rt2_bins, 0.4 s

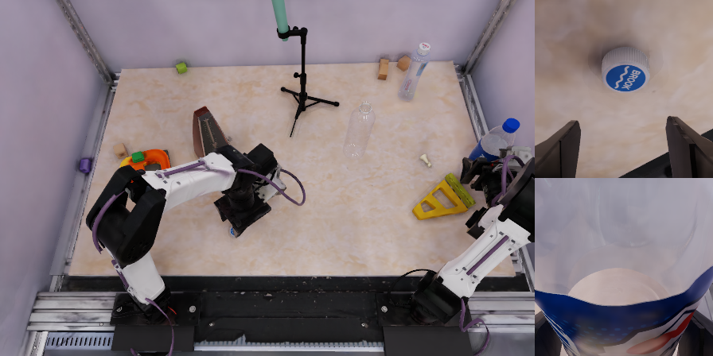R 367 -509 62, 99 -7 -9, -7 -100 -3, 61. L 199 131 52, -1 1 -100, -79 -62 0, 49. Camera -168 4 952, 48 4 -87, 1 -100 -4

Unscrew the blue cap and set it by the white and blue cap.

0 128 129 139 127 128 128 195 128 128 128 128 128 128 112
